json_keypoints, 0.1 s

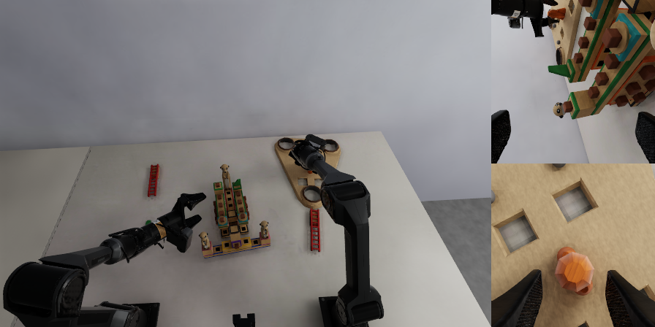R 531 -297 55, 41 -29 -86, -59 -81 0, 49. L 294 120 168, 62 -70 -36, -23 27 -93, 99. Camera -96 -35 887, 62 0 -79, -3 -100 -3
{"right": {"points": [482.4, -262.1, 158.8, 551.9, -269.2, 55.2, 511.1, -325.3, 55.0]}, "left": {"points": [219.1, 203.4, 210.3, 280.1, 135.8, 112.1, 307.2, 103.4, 223.1]}}

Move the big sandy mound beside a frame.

{"right": {"points": [486.7, -264.7, 148.7, 556.2, -272.7, 45.3, 515.2, -328.3, 45.2]}, "left": {"points": [219.0, 203.3, 210.4, 280.1, 135.7, 112.2, 307.1, 103.2, 223.2]}}
